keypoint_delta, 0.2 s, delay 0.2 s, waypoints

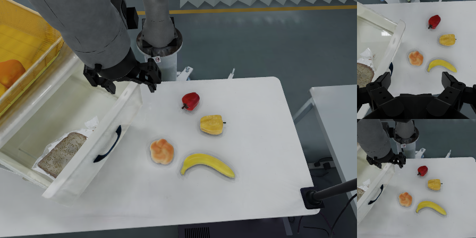R -102 431 309, 11 98 16, 99 -11 -2, 85. Camera 862, 0 88 47, 100 -1 0

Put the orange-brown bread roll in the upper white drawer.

R550640466482496497490502528
